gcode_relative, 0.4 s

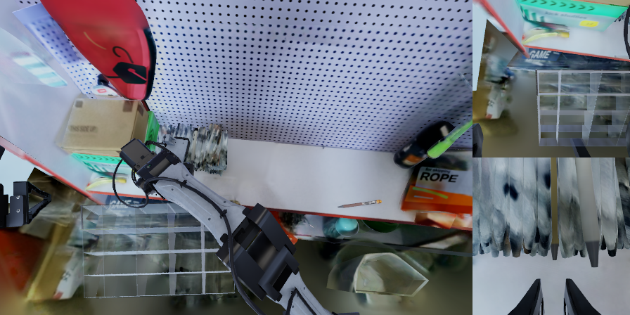R 418 116 73, 51 -6 -86, -14 -99 -1, 18. L 266 358 297, 45 -1 -89, 0 -100 1, 98. Camera 108 -30 706, 48 -2 -88, -5 -100 0

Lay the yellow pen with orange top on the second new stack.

T1 G91 G1 X-0.1 Y0.2 Z0.0 A0.2 B-0.2 C0.0 S17.0
